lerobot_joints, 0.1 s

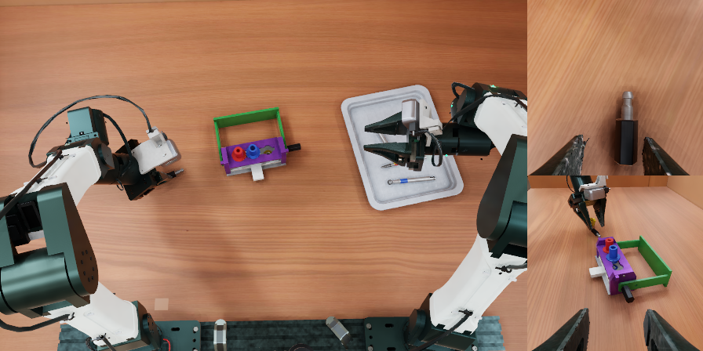R joints -13 117 75 -74 -76 -117, 340 -167 149, 13 97 -22, 99 -13 1, 32. L joints 13 103 52 -30 31 75, 329 238 28, 26 -46 -85, -90 -43 -4, 34. Camera 17 19 892, 33 1 -95, -2 -100 -2
{"right_j1.pos": -13.4, "right_j2.pos": 117.4, "right_j3.pos": 74.9, "right_j4.pos": -73.9, "right_j5.pos": -75.7, "right_j6.pos": -117.2, "right_grip.pos": 37, "left_j1.pos": 12.6, "left_j2.pos": 102.9, "left_j3.pos": 52.4, "left_j4.pos": -29.6, "left_j5.pos": 31.1, "left_j6.pos": 75.3, "left_grip.pos": 39}

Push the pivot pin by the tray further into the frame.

{"right_j1.pos": -13.4, "right_j2.pos": 117.4, "right_j3.pos": 74.9, "right_j4.pos": -73.9, "right_j5.pos": -75.7, "right_j6.pos": -117.2, "right_grip.pos": 37, "left_j1.pos": 12.1, "left_j2.pos": 104.7, "left_j3.pos": 51.5, "left_j4.pos": -29.0, "left_j5.pos": 30.5, "left_j6.pos": 74.9, "left_grip.pos": 40}
